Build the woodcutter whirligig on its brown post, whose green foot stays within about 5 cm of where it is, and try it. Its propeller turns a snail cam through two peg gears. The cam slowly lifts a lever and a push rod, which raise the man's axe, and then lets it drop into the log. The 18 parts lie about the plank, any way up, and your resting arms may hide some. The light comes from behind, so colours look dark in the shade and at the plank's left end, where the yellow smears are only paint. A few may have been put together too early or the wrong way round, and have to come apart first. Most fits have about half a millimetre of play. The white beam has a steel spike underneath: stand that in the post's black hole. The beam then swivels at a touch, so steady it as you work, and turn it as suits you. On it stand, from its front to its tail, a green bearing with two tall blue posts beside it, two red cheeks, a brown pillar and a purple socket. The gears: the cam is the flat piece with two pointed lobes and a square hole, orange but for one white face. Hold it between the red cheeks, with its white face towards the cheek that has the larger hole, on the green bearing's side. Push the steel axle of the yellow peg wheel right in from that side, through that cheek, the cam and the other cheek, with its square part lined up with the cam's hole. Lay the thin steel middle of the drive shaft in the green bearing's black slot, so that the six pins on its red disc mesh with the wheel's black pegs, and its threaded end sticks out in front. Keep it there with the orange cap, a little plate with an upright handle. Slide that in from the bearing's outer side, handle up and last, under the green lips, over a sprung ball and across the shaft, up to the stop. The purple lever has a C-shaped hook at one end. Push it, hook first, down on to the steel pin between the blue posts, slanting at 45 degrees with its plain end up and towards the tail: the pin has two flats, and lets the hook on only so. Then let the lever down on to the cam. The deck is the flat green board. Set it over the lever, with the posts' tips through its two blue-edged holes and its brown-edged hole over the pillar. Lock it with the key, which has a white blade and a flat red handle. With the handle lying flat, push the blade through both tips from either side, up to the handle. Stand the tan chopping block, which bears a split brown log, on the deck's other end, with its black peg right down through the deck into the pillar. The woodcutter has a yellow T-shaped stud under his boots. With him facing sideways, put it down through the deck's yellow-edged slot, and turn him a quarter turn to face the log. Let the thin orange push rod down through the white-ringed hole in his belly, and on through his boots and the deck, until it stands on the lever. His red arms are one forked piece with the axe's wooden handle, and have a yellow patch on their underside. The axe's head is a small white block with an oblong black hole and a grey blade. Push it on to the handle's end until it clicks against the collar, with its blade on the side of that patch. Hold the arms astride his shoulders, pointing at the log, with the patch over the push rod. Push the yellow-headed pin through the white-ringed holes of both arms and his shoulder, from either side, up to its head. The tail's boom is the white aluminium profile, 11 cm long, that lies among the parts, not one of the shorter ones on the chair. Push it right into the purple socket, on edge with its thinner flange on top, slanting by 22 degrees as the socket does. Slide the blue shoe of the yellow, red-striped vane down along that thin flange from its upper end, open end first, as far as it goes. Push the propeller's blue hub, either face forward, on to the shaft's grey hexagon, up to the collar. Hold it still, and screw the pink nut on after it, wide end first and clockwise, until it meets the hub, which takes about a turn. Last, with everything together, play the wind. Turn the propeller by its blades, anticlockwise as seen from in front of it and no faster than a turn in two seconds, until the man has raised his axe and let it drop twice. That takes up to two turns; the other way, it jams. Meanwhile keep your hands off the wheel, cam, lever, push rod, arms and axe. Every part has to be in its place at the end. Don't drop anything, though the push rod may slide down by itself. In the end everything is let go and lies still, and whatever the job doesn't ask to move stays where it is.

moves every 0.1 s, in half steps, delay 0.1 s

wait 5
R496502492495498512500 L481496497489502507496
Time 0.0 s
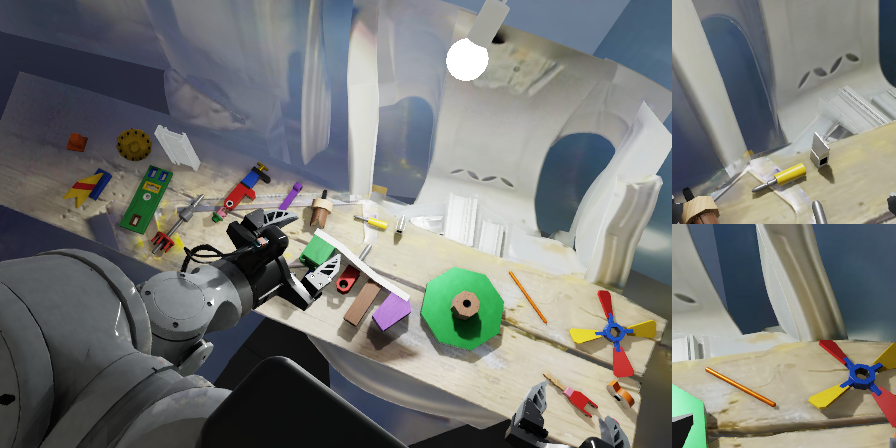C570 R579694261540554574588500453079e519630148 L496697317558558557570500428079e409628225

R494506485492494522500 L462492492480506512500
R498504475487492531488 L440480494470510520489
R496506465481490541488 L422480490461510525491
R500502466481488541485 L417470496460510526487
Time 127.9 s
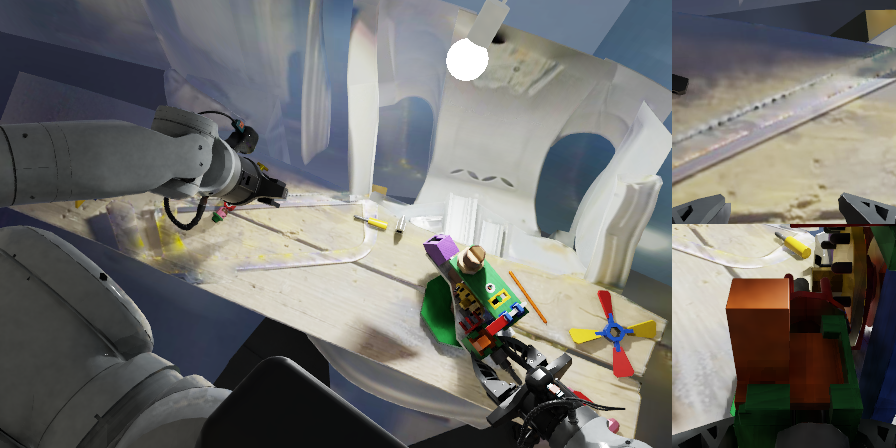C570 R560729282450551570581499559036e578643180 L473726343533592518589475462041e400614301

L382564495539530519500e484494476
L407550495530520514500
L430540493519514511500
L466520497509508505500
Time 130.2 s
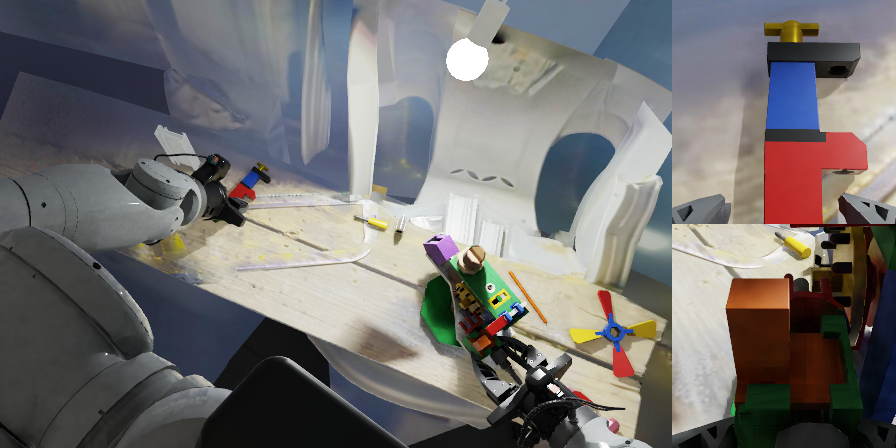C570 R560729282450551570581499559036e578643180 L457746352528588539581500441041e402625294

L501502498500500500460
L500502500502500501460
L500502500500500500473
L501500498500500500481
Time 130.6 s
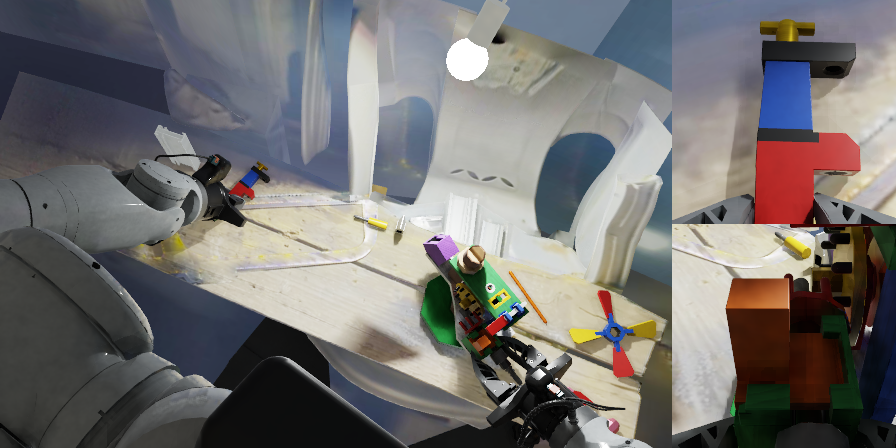C570 R560729282450551570581499559036e578643180 L457746352528588539581501441020e402625294

L501500498500500500480
L501500498500500500480
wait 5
L500486500
L500470500
L508442499496498499490
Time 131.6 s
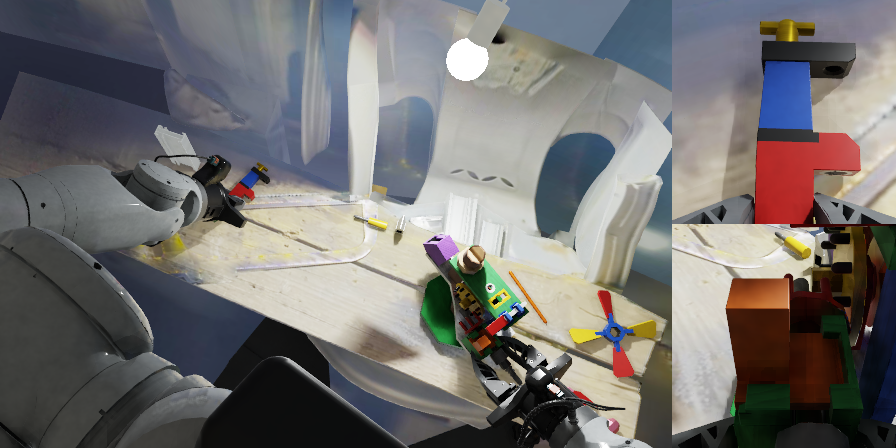C570 R560729282450551570581499559036e578643180 L457744351528588539581500441020e401623295

L518424494491496498490
L544414482481490495490
L564414467471484491490
L579412467468482489490
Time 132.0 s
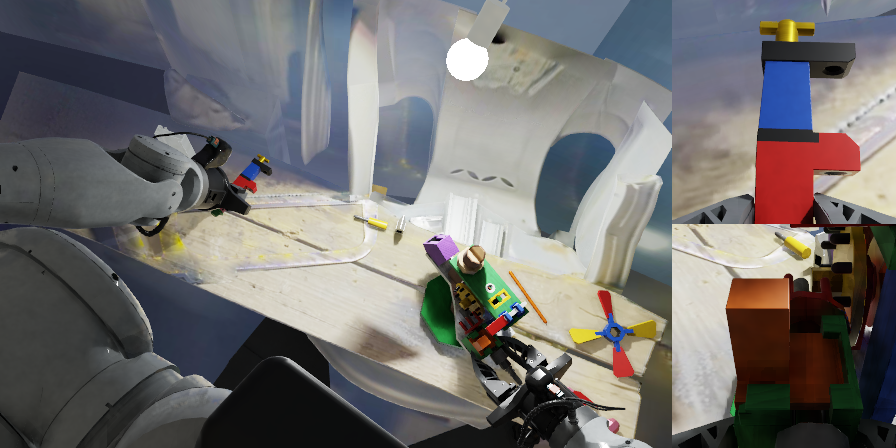C570 R560729282450551570581499559036e578643180 L462730348527591531585492448020e398612299

L578412469466482490490
L580410470466482487490
L579408475469482487490
L576410475469482490490e504510501
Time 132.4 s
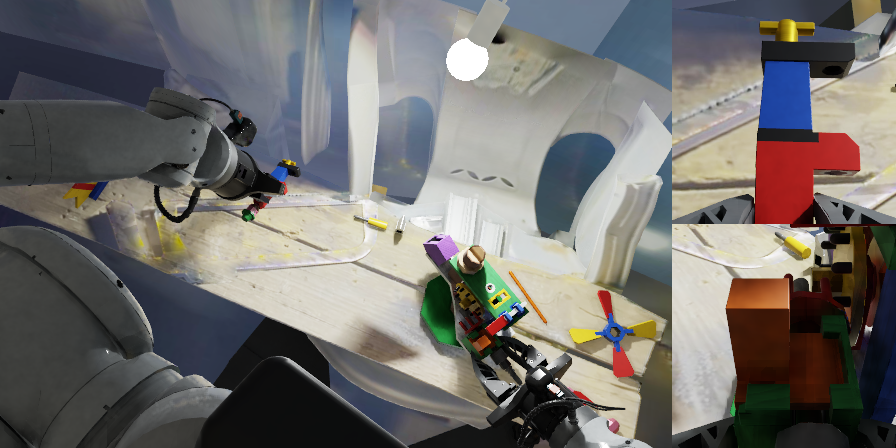C570 R560729282450551570581499559036e578643180 L477713339531595510590474466020e399606303

L579410475468482489490e507526498
L582408474468480486490
L580408476469480487490
L580410473468480489490
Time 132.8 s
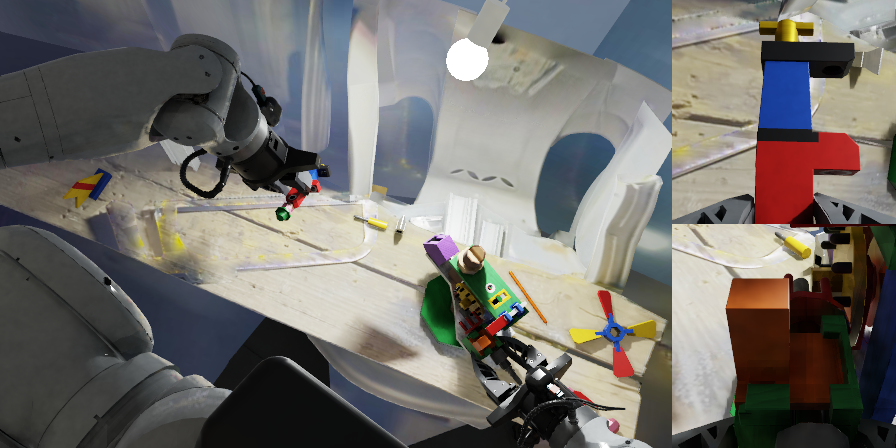C570 R560729282450551570581499559036e578643180 L491696332537592490592462488020e401610304

L581412472468480489490
L588424470466480490490
L595432468464480493490
L603450464461482496490
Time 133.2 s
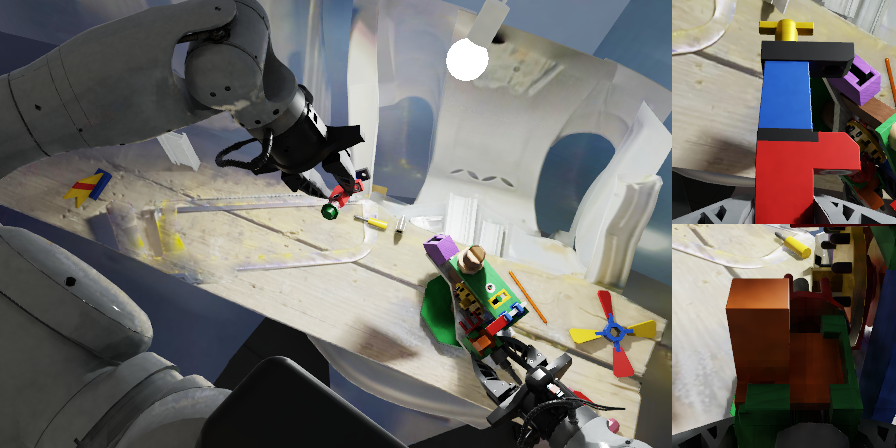C570 R560729282450551570581499559036e578643180 L507680324545585473589457513020e408620307

L609462466462484499490
L612480463459484502490
L613488465461484503490
L612496463459486505490
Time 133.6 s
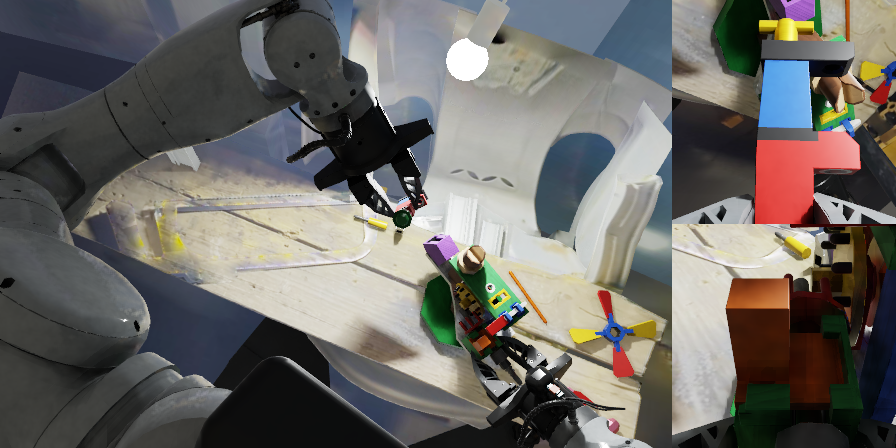C570 R560729282450551570581499559036e578643180 L528675316548576456587466536020e427636310

L610498462461488506490
L608504458460486508490
L605508452458486509490
L587526443457490511490
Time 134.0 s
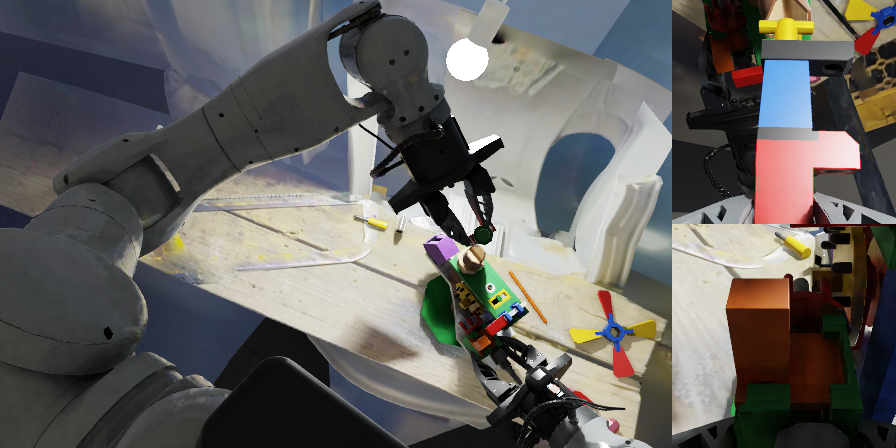C570 R560729282450551570581499559036e578643180 L550675307549563440584483552020e449645309

L571540437460492511490
L542552457474494509490e554528454
L521558475485496506490e536524460
L508542494493496502490
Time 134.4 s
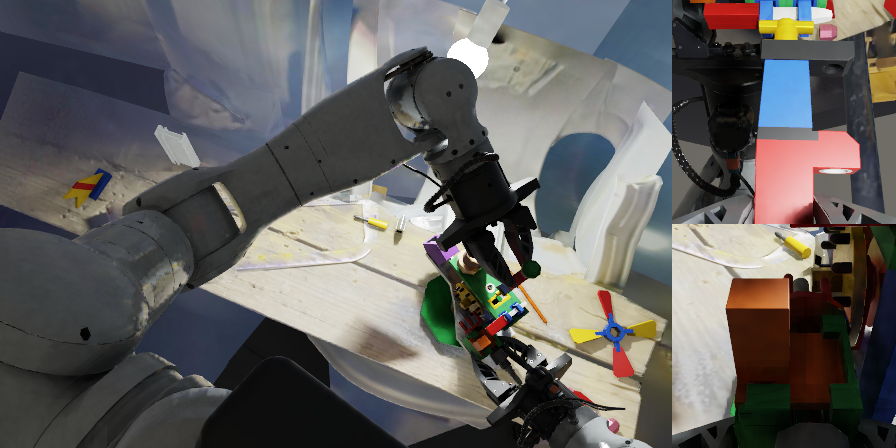C570 R560729282450551570581499559036e578643180 L562683296548552429582501557020e463650303

L503530500
L502514501
L502506501
hold
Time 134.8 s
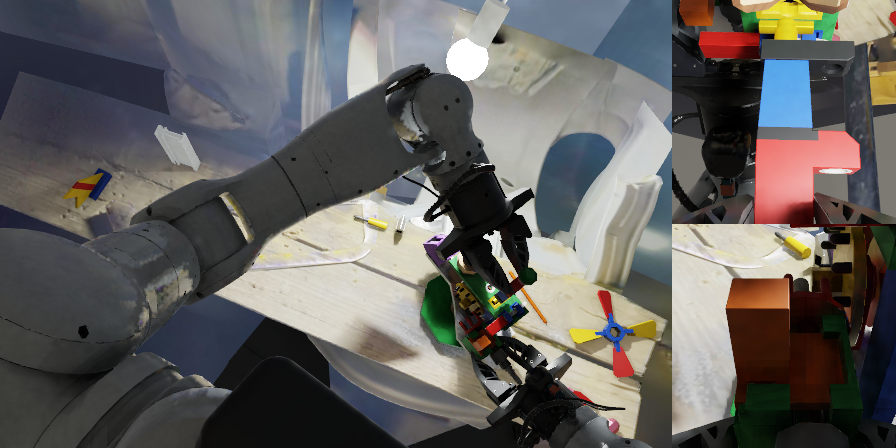C570 R560729282450551570581499559036e578643180 L563688296549551429581503558020e464651300

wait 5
L500504500
L500508500501500498490
L498510499
L500512497
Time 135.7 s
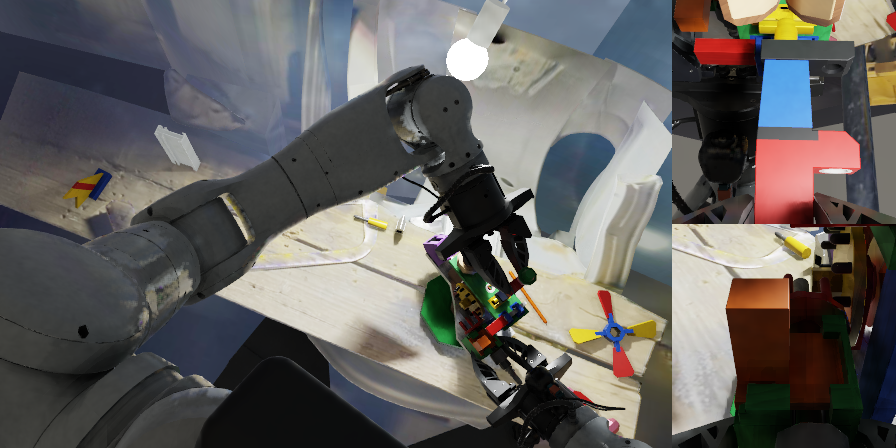C570 R560729282450551570581499559036e578643180 L563689296549551430581502558020e465651300

L500514497e509508484
L498516499e510508485
L500512500
L499512502
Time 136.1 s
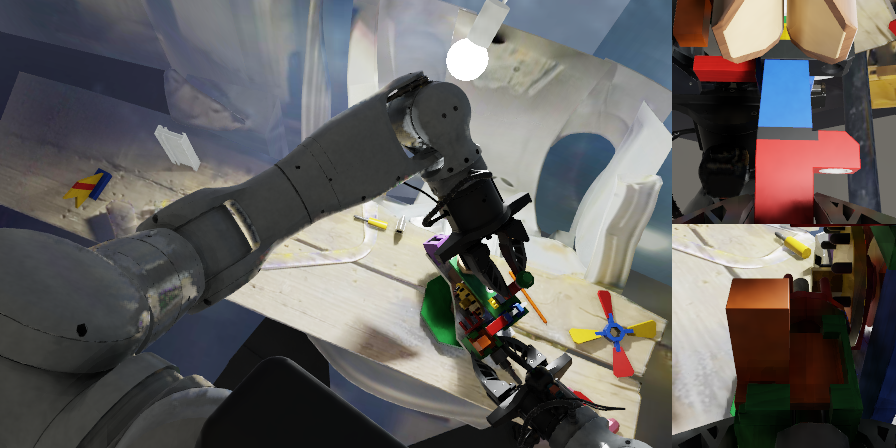C570 R560729282450551570581499559036e578643180 L563692296549551429581502558020e466652298

L500512500
L498512499
L498506499
L498504499
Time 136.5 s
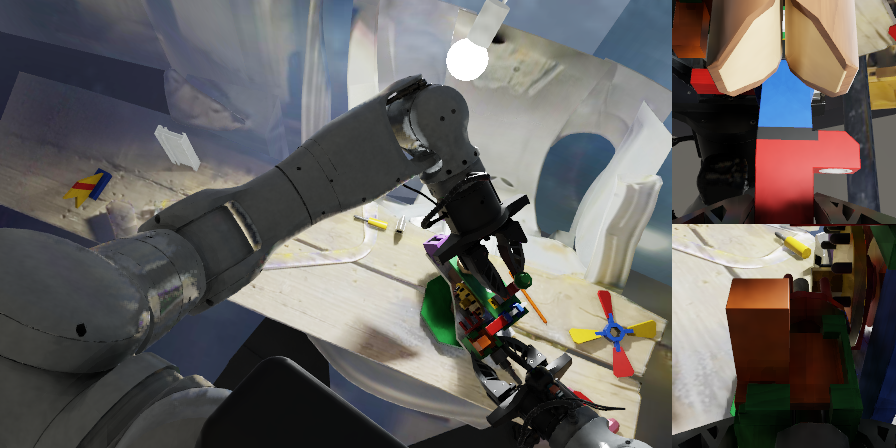C570 R560729282450551570581499559036e578643179 L563693296549551429581502558020e466653297

L500500500
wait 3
R493502499500512500490 L498500499500482500490
R484502497500524500490 L498500496500464500490
R477500496500530500490 L494498492501458498490
R477502496500530500490 L494498492501458498490
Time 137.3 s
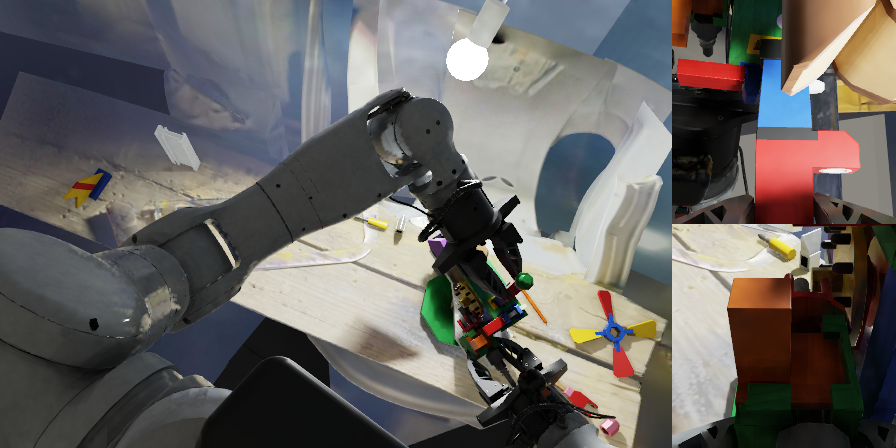C570 R558729282458551575587499550036e576643176 L563693296560551438570502571020e459656291

R477502496499530502490 L491498492501458498490e452528405
R478502498499530502490 L491498492501458498490e465524392
R477502499499528502490 L492498494498456499490
R477502499500528500490 L491500492498456499490
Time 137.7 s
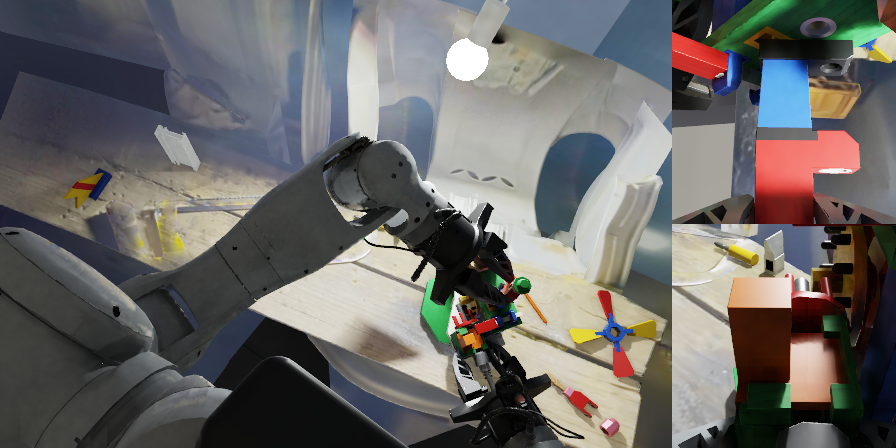C570 R554729283474550582595499530036e569643170 L563693295576551460546501589020e450660274

R477502502500530500490 L491500492498458499490
R477502502499530502490 L491498492498458499490e486492389
R479502503499528502490 L491498492500458500490e494484386
R479502503499528502490 L491498492497456500490
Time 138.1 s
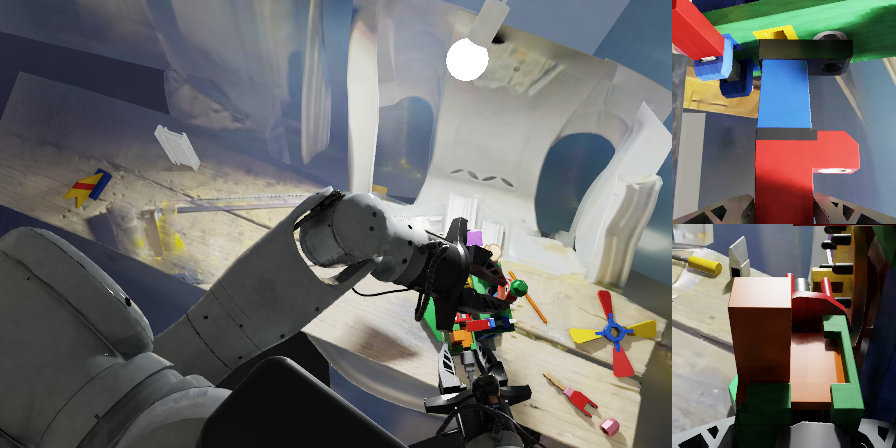C570 R550729283492550586600499509036e562645167 L562693294585551486516500599020e445660254

R486502501499516502490 L492500494497474500490
R493502499 L496500492498494499490
L498498496
hold
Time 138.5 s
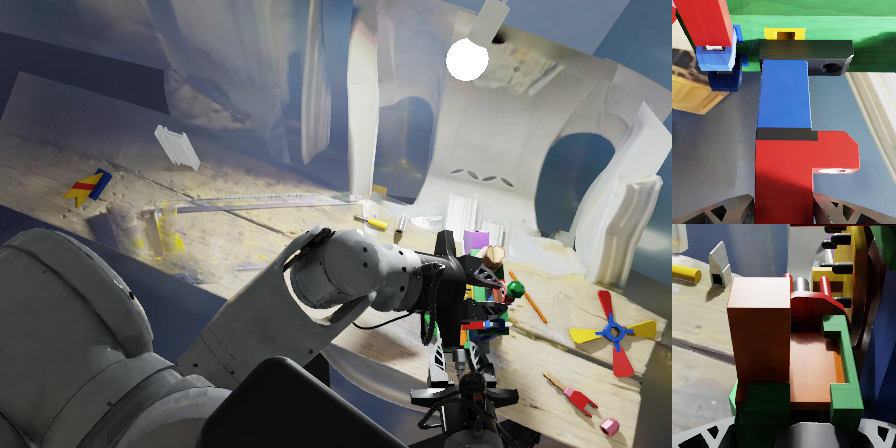C570 R548729284501550586600499500036e556647166 L561693294586551499500501600020e445658242

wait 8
L501500498500500500516
L501500498500500500516
L500500500500500500513
L500500506
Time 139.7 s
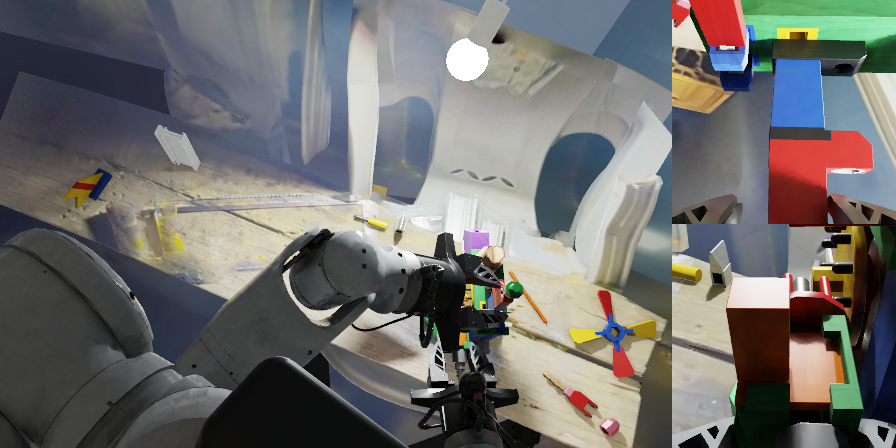C570 R548729284501551586600499500036e556647166 L560693293586550498502502600033e444657242

L499500507
L499500507
L501500508
R501500498500498500490 L486492507
R503500497500496500490 L472484508
R504500498500492500490 L454474508510504501500
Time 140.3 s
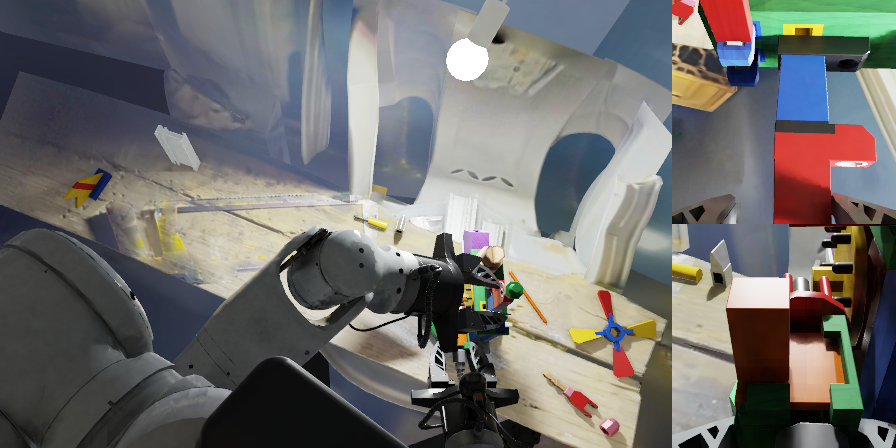C570 R548729284500551586600499501036e557647166 L559692292586550497502502600034e443657242

R505500497500490500490 L443466509518508500500
R507500498500490500490 L458472507537520497500
R507500498500490500490 L479482503551530496500
R507500498501488498490 L489488501555534497500
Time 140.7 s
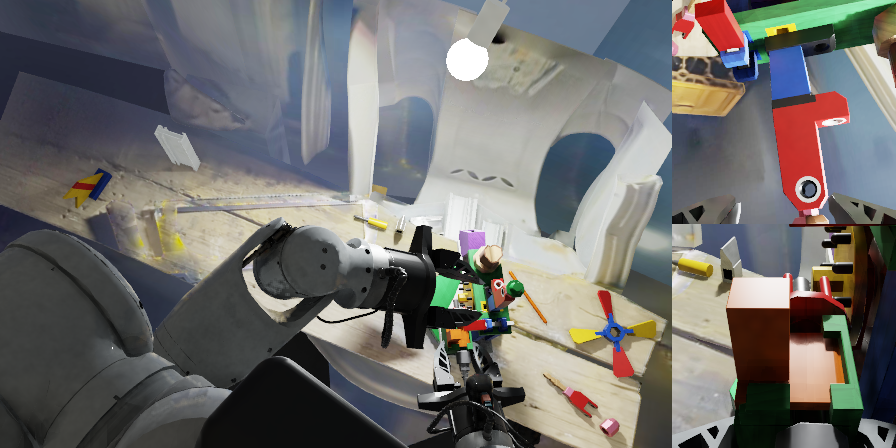C570 R550729284494551586600499507036e560646166 L550687292587549496514484598034e433655244

R508500496501488498490 L493484502554534495500
R507500498500490500490 L496484502555534494500
R507500498500490500490 L496486502555534494500
R507500498500490500490 L494486500555534494500
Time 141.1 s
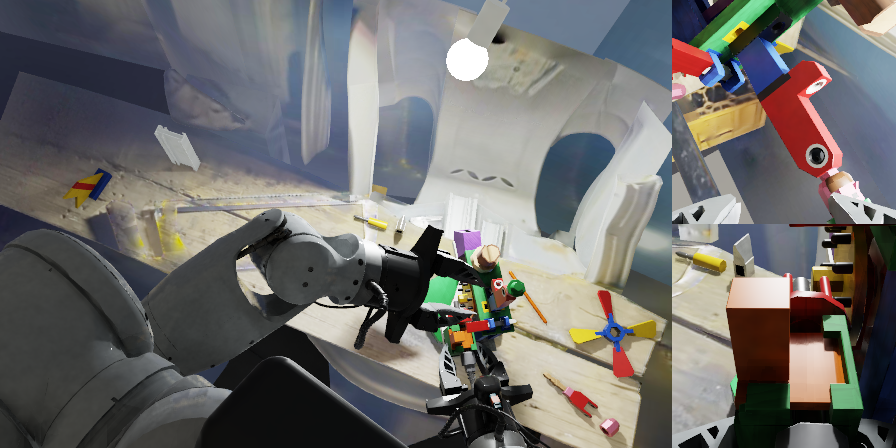C570 R551729283488551585599499515036e563645167 L548684291587549492536449578034e425654254

R507500498500490500490 L496484502556534492500
R508500499500490500490 L497484500555534491500e480492536
R508500499500488500490 L496484499555534491500e482490534
R508500499500488500490 L496482499553534490500
